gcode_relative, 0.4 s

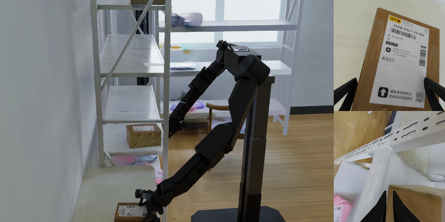R 341 -267 110, 46 63 -63, 66 24 72, 9. L 527 487 96, 62 -16 -77, 7 -96 26, 99. Camera 554 1788 1030, -9 -93 -34, -100 10 0

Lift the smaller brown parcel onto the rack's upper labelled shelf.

T1 G91 G1 X-25.9 Y28.7 Z-8.2 A1.4 B-5.6 C3.0 S64.9
T2 G91 G1 X-9.1 Y-44.9 Z-4.3 A0.7 B0.0 C-1.6 S99.6
